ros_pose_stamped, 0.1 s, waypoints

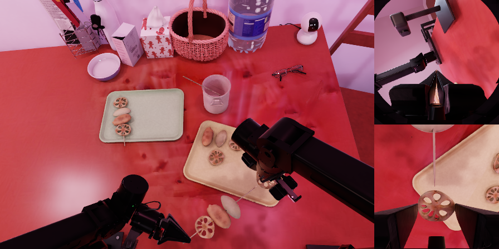R 202 -135 138, 7 -9 -99, 79 61 -1, 54. L 50 62 102, -33 -89 -30, 38 17 -91, 1. Camera 2 -4 778, 48 11 -87, 7 -99 -9
right_pose: {position: {x: 0.2023, y: -0.1352, z: 0.1383}, orientation: {x: 0.441, y: 0.896, z: -0.028, w: 0.050}}
right_gripper: {position: 0.0541}
left_pose: {position: {x: 0.0499, y: 0.0617, z: 0.1018}, orientation: {x: -0.263, y: -0.763, z: 0.590, w: 0.014}}
left_gripper: {position: 0.0013}

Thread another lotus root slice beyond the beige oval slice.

right_pose: {position: {x: 0.1991, y: -0.1333, z: 0.1383}, orientation: {x: 0.438, y: 0.897, z: -0.029, w: 0.049}}
right_gripper: {position: 0.0495}
left_pose: {position: {x: 0.0503, y: 0.0614, z: 0.1022}, orientation: {x: -0.259, y: -0.764, z: 0.590, w: 0.016}}
left_gripper: {position: 0.0000}
